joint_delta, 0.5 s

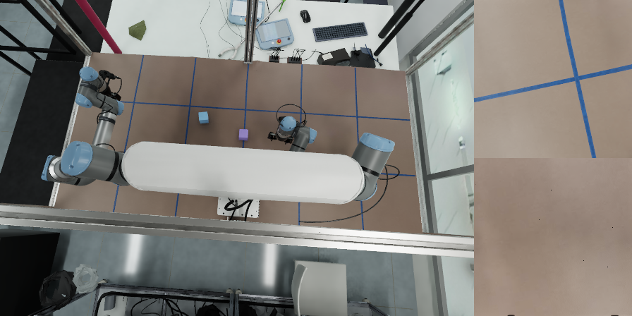R joints 30 -72 122 -99 109 79, 336 -226 136, 0 0 -100, -17 -99 0, 87. L joints -89 -91 -93 -93 -129 6, 518 836 227, 7 13 -99, -21 -97 -14, 88. Camera -155 11 1621, 24 1 -97, 6 -100 0

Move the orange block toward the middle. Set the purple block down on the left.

R458198542770472624501
